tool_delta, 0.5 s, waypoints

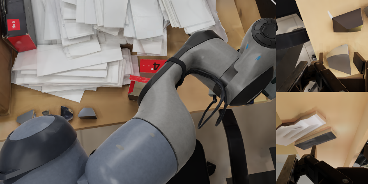R 445 458 410, -6 86 50, -99 2 -15, 87. L 267 842 284, 12 99 2, 11 -3 99, 59. Camera 861, -4 95 31, 100 5 0

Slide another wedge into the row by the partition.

R500500500500500500499 L505501465499500486499
